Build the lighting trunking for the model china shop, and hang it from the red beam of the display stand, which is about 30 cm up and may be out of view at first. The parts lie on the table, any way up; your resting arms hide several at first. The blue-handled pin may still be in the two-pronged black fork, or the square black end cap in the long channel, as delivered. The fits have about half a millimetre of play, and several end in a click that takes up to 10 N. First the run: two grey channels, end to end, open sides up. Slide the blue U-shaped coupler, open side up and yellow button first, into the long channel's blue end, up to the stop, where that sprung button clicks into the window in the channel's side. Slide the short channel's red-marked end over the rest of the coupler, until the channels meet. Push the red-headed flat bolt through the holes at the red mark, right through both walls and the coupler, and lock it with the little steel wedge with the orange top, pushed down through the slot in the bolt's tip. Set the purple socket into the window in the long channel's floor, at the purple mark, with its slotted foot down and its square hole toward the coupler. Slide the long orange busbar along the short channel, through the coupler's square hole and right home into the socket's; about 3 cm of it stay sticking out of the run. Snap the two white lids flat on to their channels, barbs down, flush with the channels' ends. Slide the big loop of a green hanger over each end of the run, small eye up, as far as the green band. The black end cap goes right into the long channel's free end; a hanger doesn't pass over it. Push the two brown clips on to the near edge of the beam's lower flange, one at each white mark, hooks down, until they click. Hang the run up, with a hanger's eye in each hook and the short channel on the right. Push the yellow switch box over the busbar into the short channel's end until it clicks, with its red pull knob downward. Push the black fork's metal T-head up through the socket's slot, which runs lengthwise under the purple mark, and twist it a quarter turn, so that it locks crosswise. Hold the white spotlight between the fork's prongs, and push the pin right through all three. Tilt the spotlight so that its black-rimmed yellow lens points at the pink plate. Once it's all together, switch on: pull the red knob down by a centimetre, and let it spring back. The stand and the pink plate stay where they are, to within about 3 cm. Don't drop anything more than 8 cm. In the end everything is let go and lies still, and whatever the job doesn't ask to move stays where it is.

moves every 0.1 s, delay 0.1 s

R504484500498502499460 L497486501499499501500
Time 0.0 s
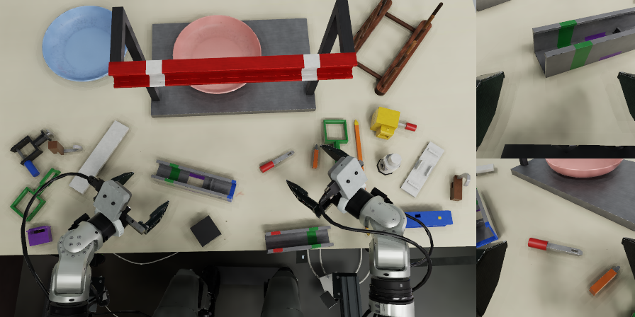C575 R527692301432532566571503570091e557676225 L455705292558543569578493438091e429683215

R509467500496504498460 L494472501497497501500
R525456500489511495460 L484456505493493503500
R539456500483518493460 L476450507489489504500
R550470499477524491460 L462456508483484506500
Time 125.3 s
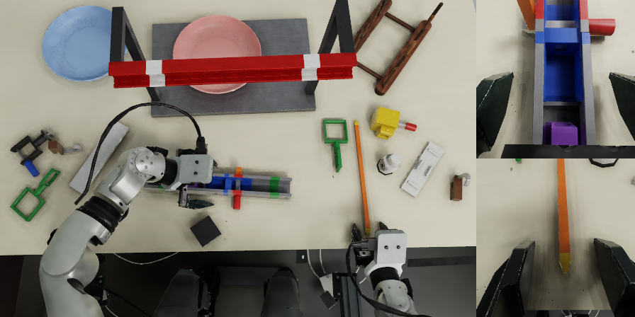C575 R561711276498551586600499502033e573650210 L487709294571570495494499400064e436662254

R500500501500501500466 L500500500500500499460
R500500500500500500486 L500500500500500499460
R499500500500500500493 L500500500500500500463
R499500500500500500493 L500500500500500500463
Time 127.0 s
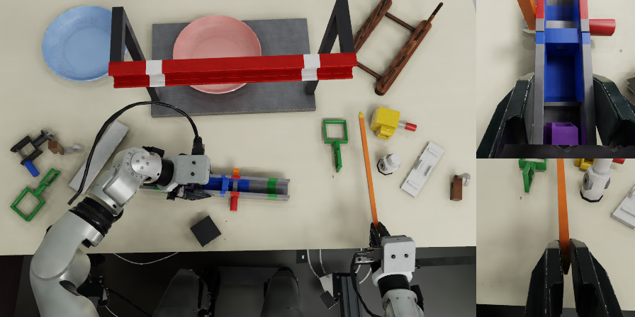C575 R561696275496539592599487509007e573641210 L485705292570571494493499400038e432660253

R488468499524480476493 L500477483500508499490
R490475497524479474493 L500476480500510499490
R491481496523479473493 L500479480500509498490
R491485494522478472493 L501480483501508498490
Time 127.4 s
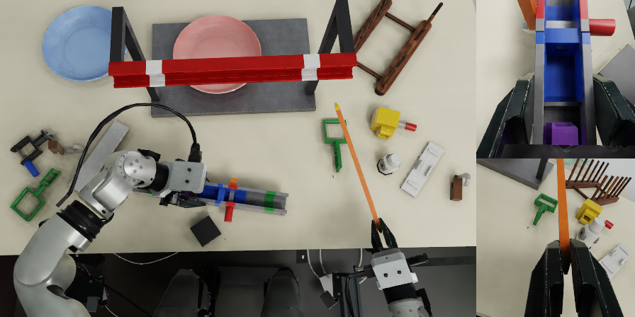C575 R557687274481516597585454524007e573640209 L483699286568572487484498401038e428657251

R492489494522479472493 L503486490501505498490
R492491494522479472493 L503491495500503498490
R493494494522479472493 L503493500
R493496494522479471493 L503494501
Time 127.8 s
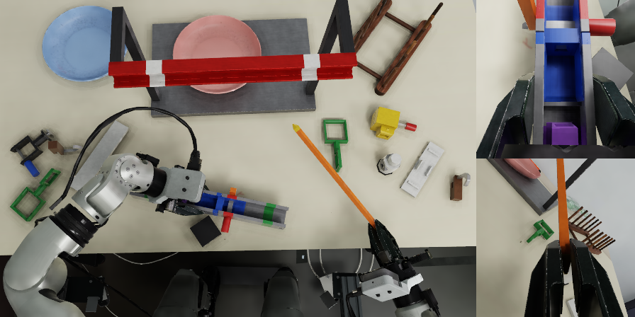C575 R554684273460500591557422526007e573645208 L483697283568572484479498402038e427655250

R493501493521480472493 L502494502
R494503493521480472493 L503494502
R494514493520481472493 L502495502
R495522493519481473493 L501497501
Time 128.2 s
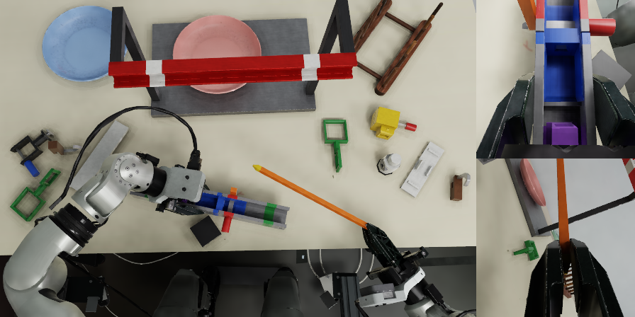C575 R550684271437495578523403512007e572652209 L484696283569571484479499402038e427655250

R491528495514486479493
R487530496509490484493
R491520497504496492493
R497509499501499496493
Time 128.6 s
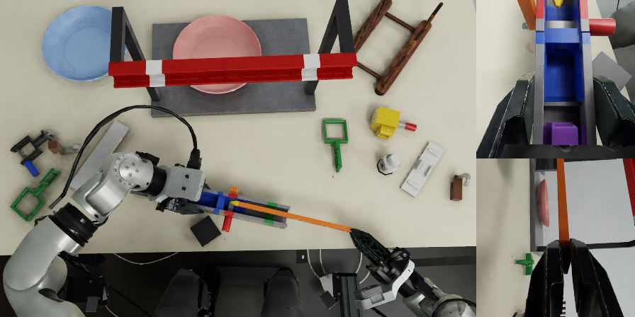C575 R546693270426498567502400499007e571658212 L484696283569571484479499402038e427655250

R502501500
hold
R502499501
R502499501
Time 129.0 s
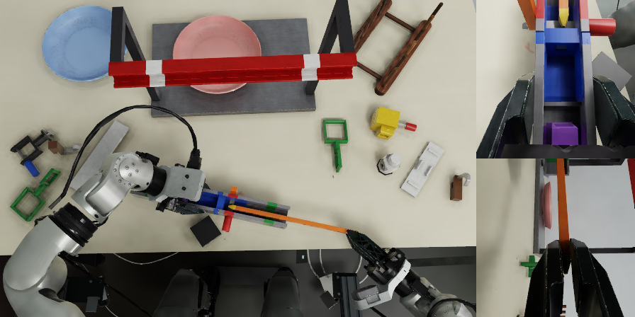C575 R546694270426499567500400499007e570659212 L484696283569571484479499402038e427655250

hold
hold
hold
hold
hold
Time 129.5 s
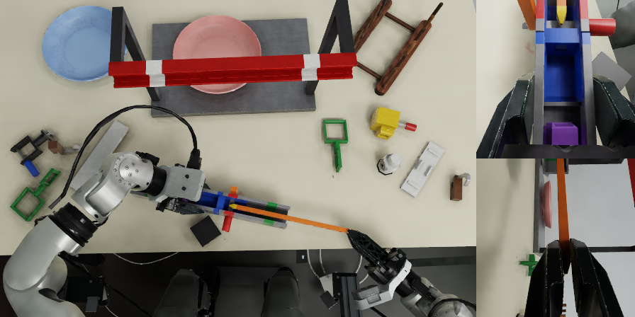C575 R546694270426499567501400499007e571659212 L484696283569570484479499402038e427655250

hold
R497501500
R494501500500500501493
R491502500
R493501500
R494501500
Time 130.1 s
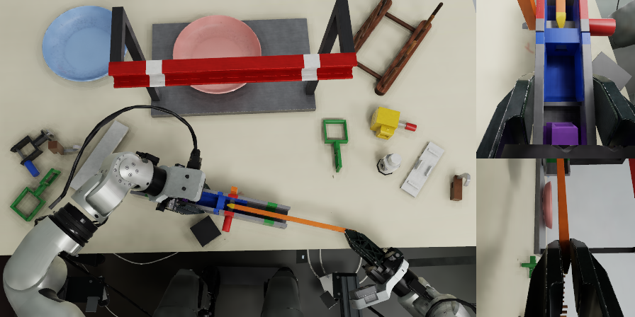C575 R545694270426499568501400500007e570659211 L484696283569570484479499402038e427655250

R495500500
R494500500
R494500500
R494499501
